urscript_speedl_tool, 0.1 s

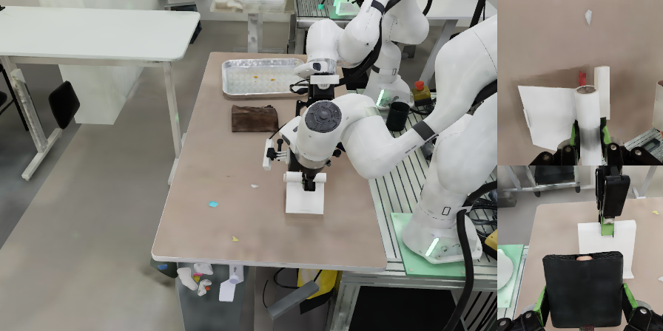R 208 712 979, -3 65 -76, -100 0 4, 82. L 158 753 854, 2 88 48, 4 -48 88, 26. Camera 869, 0 64 77, 100 0 0

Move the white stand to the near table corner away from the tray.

speedl(in_tool([0.139, -0.161, 0.152, 0.00, -0.18, 0.02]), a=5) # right
rq_move(132) # right
speedl(in_tool([-0.206, -0.137, -0.076, 0.02, -0.02, 0.00]), a=5) # left
rq_move(255) # left
